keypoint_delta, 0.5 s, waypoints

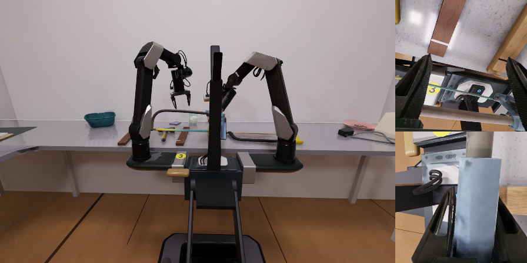R 67 238 919, -58 75 -31, 9 44 89, 25. L -89 180 1048, 14 98 11, 94 -17 31, 71. Camera 389, 0 31 95, 100 0 0

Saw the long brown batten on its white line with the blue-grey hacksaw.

R577496455508531562502500521 L510579530487515445467493491
